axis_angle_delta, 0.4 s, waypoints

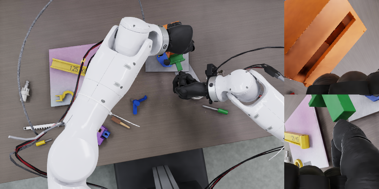R 466 -94 141, 44 9 -90, 14 -99 -3, 0, tips 25 -138 185, 19 -148 181, -3 -123 118, 10 -123 107, 23 -120 99. L 573 -91 250, 15 2 -99, 16 -99 0, 52, tips -35 109 200, -30 173 200, -27 122 116, -12 121 111, 6 120 104. Camera 347 50 1167, 8 -1 -100, -16 -99 0

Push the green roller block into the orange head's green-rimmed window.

right position: 0.1 0.1 -0.2; rotation: -0.29 0.72 0.63 0.3; little: 0.0 0.0 0.0
left position: 0.0 0.0 0.0; gripper: 1.0; thumb: 0.0 0.0 0.0
